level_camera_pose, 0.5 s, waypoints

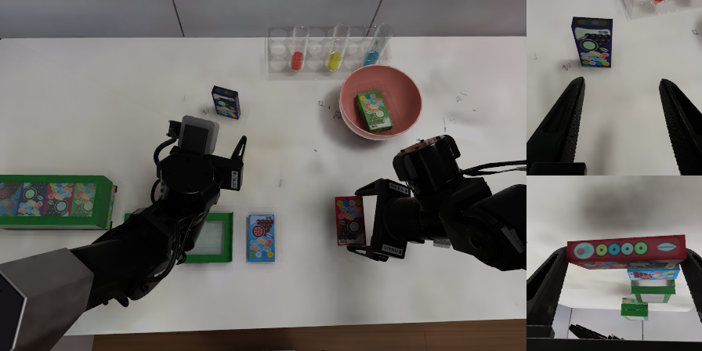R 157 561 102, -42 90 14, -21 5 -98, 86. L -66 514 229, 24 42 88, 97 -2 -26, 61. Camera 622, 0 95 31, 100 0 0
R539640276458590514479505402086 L483629307524542588597498474061

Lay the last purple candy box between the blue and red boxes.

R534645272453587513481504402081 L479635321527532591596500471062
